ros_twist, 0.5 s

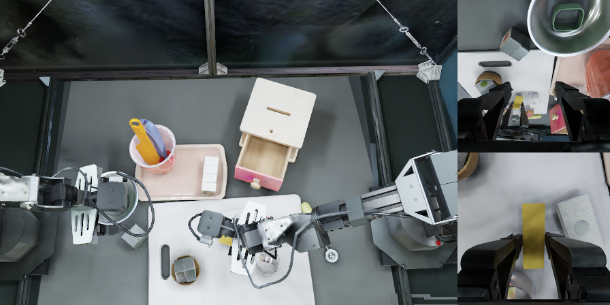R -31 -53 35, 9 25 -96, 96 -28 2, 24. L 22 196 128, 1 -50 -86, 100 1 0, 55. Camera -170 -17 995, 35 -2 -94, -3 -100 1

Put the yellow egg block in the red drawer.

right_twist: {linear: {x: 0.034, y: -0.015, z: 0.101}, angular: {x: -0.08, y: 0.16, z: -0.57}}
right_gripper: {position: 0.007}
left_twist: {linear: {x: 0.000, y: 0.000, z: 0.000}, angular: {x: 0.00, y: 0.00, z: 0.00}}
left_gripper: {position: 0.056}
